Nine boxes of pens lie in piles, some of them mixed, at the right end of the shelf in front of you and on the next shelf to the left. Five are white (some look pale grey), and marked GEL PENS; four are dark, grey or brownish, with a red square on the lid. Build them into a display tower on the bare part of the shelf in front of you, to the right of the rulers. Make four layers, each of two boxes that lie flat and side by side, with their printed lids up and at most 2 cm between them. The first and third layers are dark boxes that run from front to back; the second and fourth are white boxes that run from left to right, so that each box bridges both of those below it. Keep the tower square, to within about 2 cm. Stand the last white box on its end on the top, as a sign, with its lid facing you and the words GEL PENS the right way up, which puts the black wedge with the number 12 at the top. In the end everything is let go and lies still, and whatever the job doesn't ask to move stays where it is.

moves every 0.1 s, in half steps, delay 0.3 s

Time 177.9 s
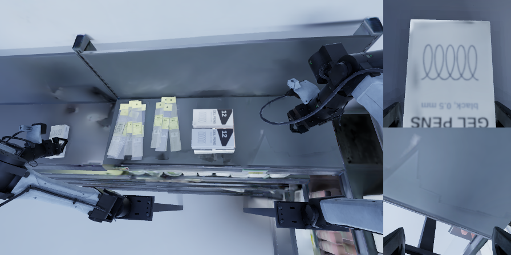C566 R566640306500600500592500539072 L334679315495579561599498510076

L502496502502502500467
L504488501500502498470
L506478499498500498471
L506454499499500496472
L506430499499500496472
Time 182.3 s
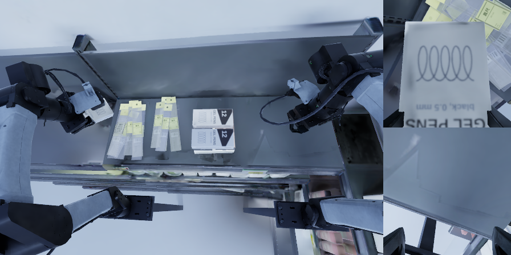C566 R566640306500600500592500539072 L402630319497593536548533419058

L576474488493566548490
L573478490497566548490
L575478492499566549490
L576478496505564550490
L577482501507564550490
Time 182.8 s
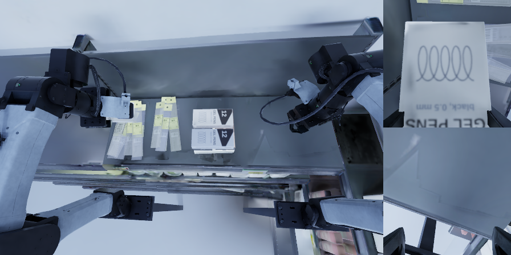C566 R566640306500600500592500539072 L425623316494593536494535407058

L583490502510562553490
L587490505514562554490
L595490506518562552490
L598490507523562551490
L604492508529558552490
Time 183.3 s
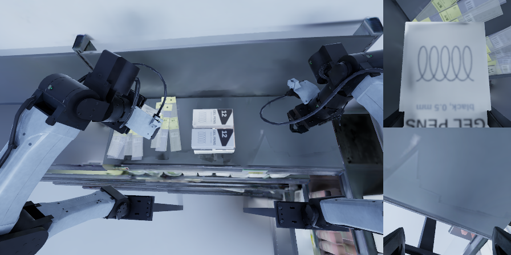C566 R566640306500600500592500539072 L448618312494590544443533425058

L613494507533556551490
L620494509538552548490
L624492510540550544490
L622492509543542541490
L622492509544538537490
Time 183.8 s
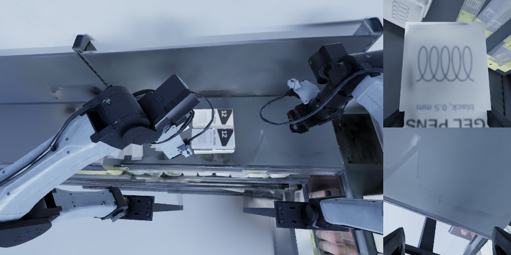C566 R566640306500600500592500539072 L472617307496583556409520464058

L602514511539528530490
L581532514534520523490
L543554519527508517490
L519572520522502514490
L502570519517498516490
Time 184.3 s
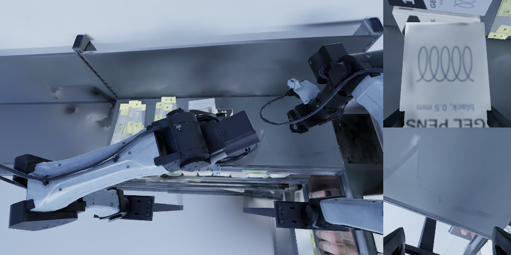C566 R566640306500600500592500539072 L497618303503573569400507497058

L497554518515498515490
L501528518516496511490
L499518516515496509490
L497514516514496511490
L495514515514496513490
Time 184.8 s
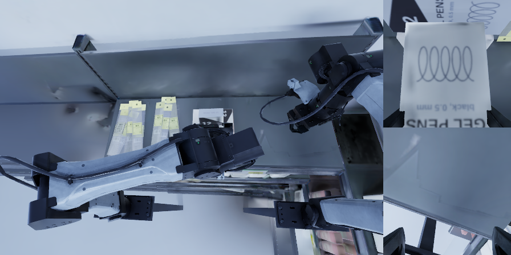C566 R566640306500600500592500539072 L500629303503570571400503501058

L493514515514496513490
L493514515514496513490
L493514513512496512490
L494508509510498510490
L497500507507498505490
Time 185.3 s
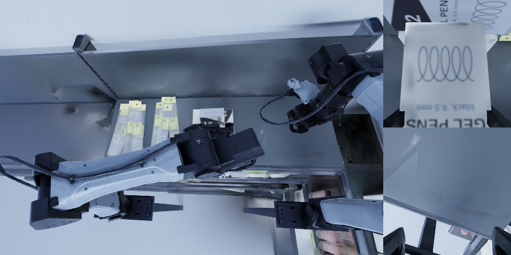C566 R566640306500600500592500539072 L501629304503569572400503501058

L497496504
L498496502
hold
hold
hold
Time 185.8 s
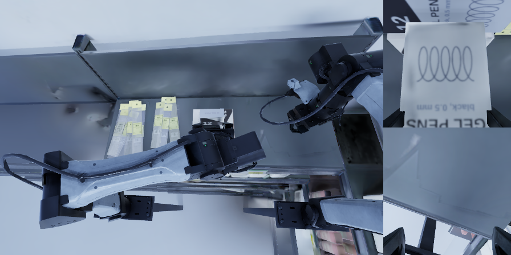C566 R566640306500600500592500539072 L500631305499565576400498500058

L502506500
L502512500498500498490
L502520500
L502526500
L502526498
L502522498
L502516500
